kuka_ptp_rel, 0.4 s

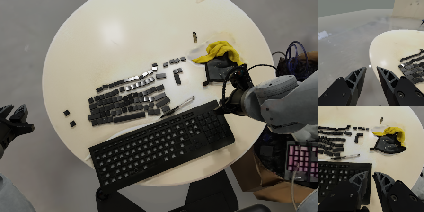R joints -127 37 89 -137 130 -3 -32, 329 -251 94, 44 5 -89, 10 -100 0, 17. L joints 89 -85 -118 -117 34 49 -67, 463 309 146, 79 -21 -58, -28 -96 -3, 26. Camera 105 24 798, 36 -11 -93, -30 -96 0

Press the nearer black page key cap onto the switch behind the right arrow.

R: PTP_REL {A1 9.85, A2 -3.06, A3 -13.38, A4 8.16, A5 -8.94, A6 0.18, A7 11.57}
R: GRIP(15.9)
L: PTP_REL {A1 -0.67, A2 -1.16, A3 -0.60, A4 0.00, A5 1.84, A6 -0.59, A7 -1.44}
L: GRIP(25.9)
